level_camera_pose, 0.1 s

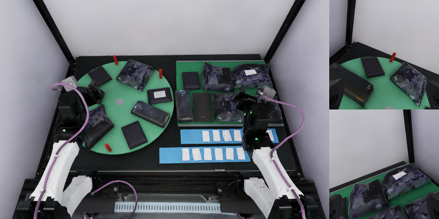R 338 711 495, 26 11 96, 93 22 -28, 87. L -332 687 508, -14 23 96, 93 -30 21, 87. Camera 965, -2 86 51, 100 2 0
R584678374526511596593522472087 L417672377486523596593470521087

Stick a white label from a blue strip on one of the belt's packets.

R584679373529516594592522468087 L420673376490525596594471517080
